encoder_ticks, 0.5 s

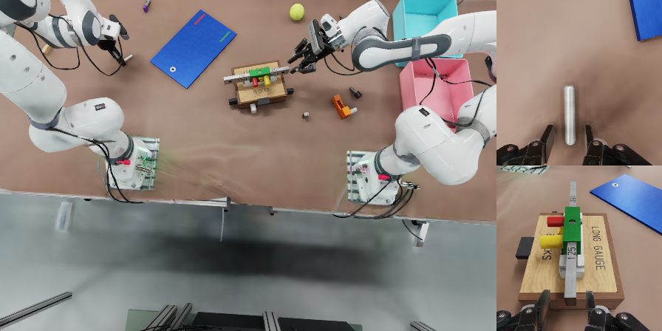R joints 125 -68 -104 -141 -51 154 -47, 380 -138 139, -15 69 -71, 97 23 1, 41. L joints 26 16 -10 -144 9 158 56, 444 640 17, 0 0 -100, -75 -66 0, 35. Camera -246 9 1035, 22 1 -98, 6 -100 0
3475,1277,869,446,1471,3803,1512,41,2349,2228,1932,415,2148,3849,2689,35

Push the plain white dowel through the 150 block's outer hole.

3476,1277,869,447,1471,3803,1512,40,2341,2229,1938,411,2147,3856,2687,32
